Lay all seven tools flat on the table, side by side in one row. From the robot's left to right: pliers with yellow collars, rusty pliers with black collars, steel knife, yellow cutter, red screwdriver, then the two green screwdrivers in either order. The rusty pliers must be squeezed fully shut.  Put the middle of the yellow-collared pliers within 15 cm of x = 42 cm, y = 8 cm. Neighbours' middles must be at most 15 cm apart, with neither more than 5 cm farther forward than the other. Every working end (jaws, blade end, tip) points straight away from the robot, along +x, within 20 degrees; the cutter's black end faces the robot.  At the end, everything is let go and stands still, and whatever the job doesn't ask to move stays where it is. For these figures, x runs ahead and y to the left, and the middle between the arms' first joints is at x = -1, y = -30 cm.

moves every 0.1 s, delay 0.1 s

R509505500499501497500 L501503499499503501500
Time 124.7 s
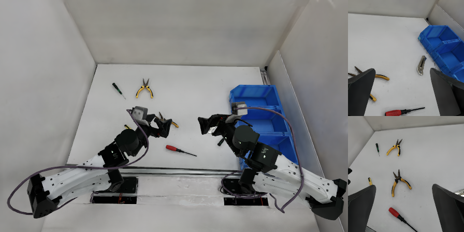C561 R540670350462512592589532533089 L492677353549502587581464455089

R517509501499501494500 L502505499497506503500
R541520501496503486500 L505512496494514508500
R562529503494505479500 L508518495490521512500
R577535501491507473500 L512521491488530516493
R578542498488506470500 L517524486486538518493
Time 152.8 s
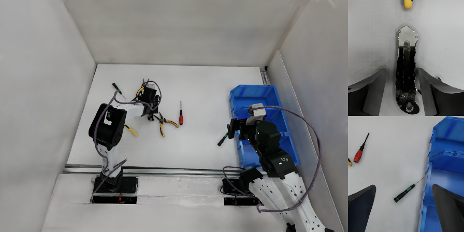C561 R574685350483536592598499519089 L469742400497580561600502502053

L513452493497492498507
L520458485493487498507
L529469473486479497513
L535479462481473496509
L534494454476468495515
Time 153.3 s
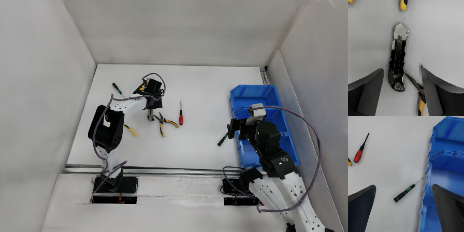C561 R574685350483536592598499519089 L478728399492583555598498518068

L530508447472464495509
L522516447473466495511
L519515452477469494506
L514513462483477494506
L512511472488484495500
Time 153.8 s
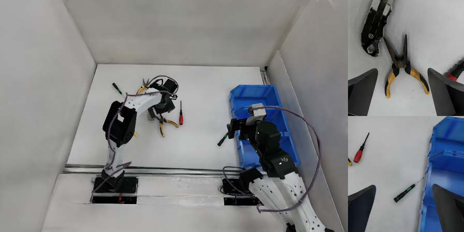C561 R574685350483536592598499519089 L487735386482595526585502552083

L510507483493491496500
L508505487495496497500
L507502488496499498500
L506501489496500499500
L505500489496501499500
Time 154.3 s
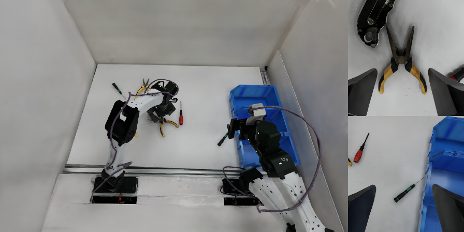C561 R574685350483536592598499519089 L488737384482596522580501560084

L505500489496501499500
L505499490497502499500
L505499490497502499500
L505499490497502500500
L505498490497502500500
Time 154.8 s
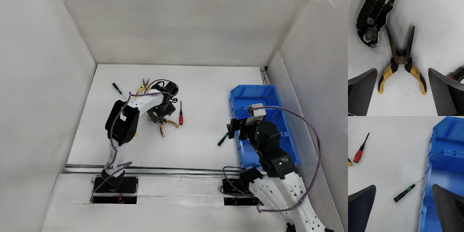C561 R574685350483536592598499519089 L489738384482596522580501560084

L505498490497502500500
L505498490497502499500
L504498490497502500500
L503498491497501500500
L502498491497501500500
L502498492497501500500
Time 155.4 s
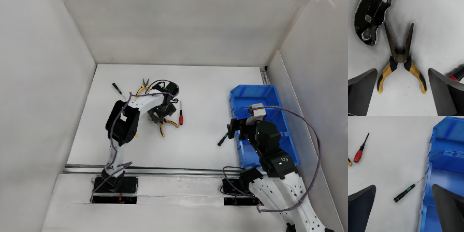C561 R574685350483536592598499519089 L490738383483596522580501560084

L501498492497501500500
L501498492497501500500
L501498492497501500500
L502498492497501500500
L501498492497501500500
L501498492497501500500
L501498493
L501498493
L501498494
L501498494
L501498494
L501500492
L501502490
L501505488
L501504488
L502504492
L504503497
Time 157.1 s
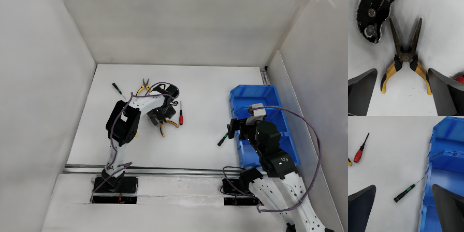C561 R574685350483536592598499519089 L489740380481596519581504559084

L504504498
L504504499
L503506498
L503507498
L503509497
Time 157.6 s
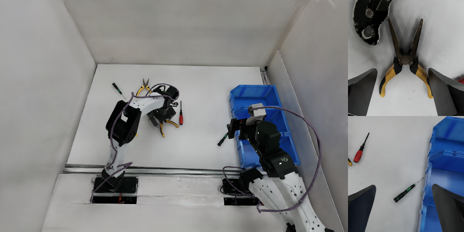C561 R574685350483536592598499519089 L489743380481596520580503559084

L503508498
L502509496
L502509495
L500500500500500500500
hold
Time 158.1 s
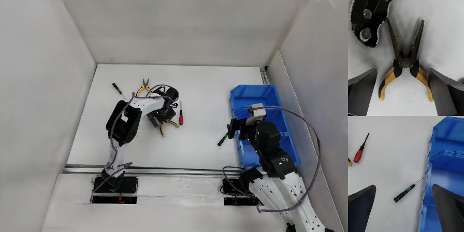C561 R574685350483536592598499519089 L489744380482596520580503559084

L500499500
L500498499
L500497499
L500496498
L500496498
L500494498
L499495498
L499495498500500500460
L499495498500500500460
L499495497499501500460
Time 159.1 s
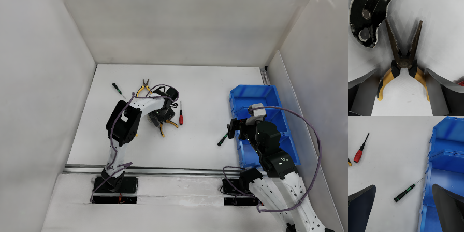C561 R574685350483536592598499519089 L489744381483596521580502560047

L499495496499501501460
L499495496499501501460
L499495496499501501460
L498495497499500501460
L498495497
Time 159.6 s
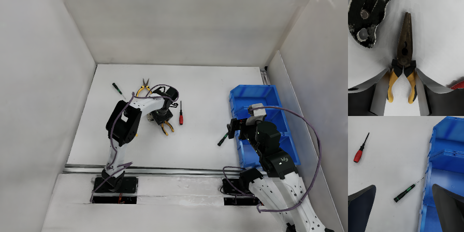C561 R574685350483536592598499519089 L489744381482596521580502560042

L499495497
L499495497
L499495497
L499495498
L499495498
L499495498
L499495498
L499495498
L499495498
L499495498
L499495499
L500495501
L502495503
L503496504
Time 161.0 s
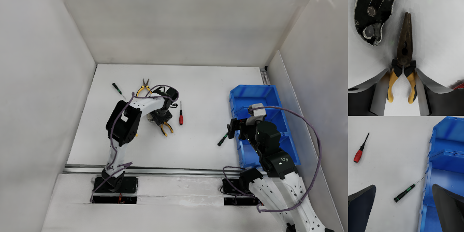C561 R574685350483536592598499519089 L488743379481596518580505560042

L503496504
L503497504502501498490
L503497505502501498490
L503497505503501498490
L503497504502501498490
L503497504502501498490
L503497504502501498490
L503497504503501498490
L503497504503501498490
L503497504
L502497503
L502481503
L502465503
L499455505
L496450506502502498490
L481457508502507499490
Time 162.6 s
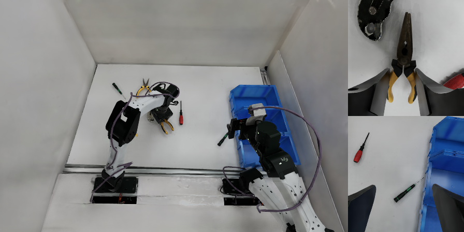C561 R574685350483536592598499519089 L489736381481596520580503560042

L468464511500511500490
L449476519500516500490
L438482526500520500490
L434488531501524499490
L435494531501527498490
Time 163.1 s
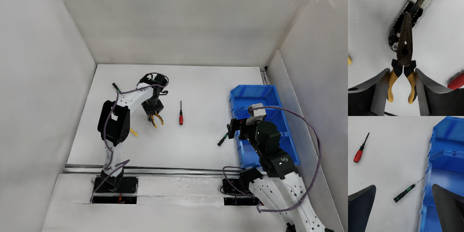C561 R574685350483536592598499519089 L471729387482597518587507549042

L441503531502529498490
L446510531503529498490
L459516527503525498490
L470523522502522498490
L485526515501516498490
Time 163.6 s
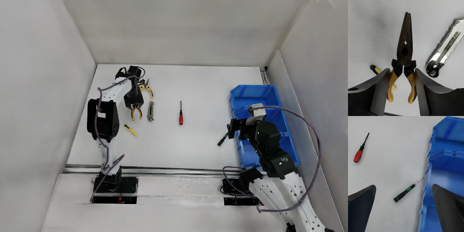C561 R574685350483536592598499519089 L449729397488597522596506527042

L495526510501512498490
L501522507502508498490
L502519507503505498490
L502518507503503498490
L502518507502502498490
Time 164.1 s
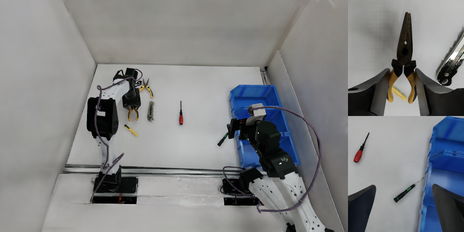C561 R574685350483536592598499519089 L447735398490597522598506519042

L502518506502502498490
L501519505502502498490
L501519504502502498490
L501519505502502498490
L502519506502502498490
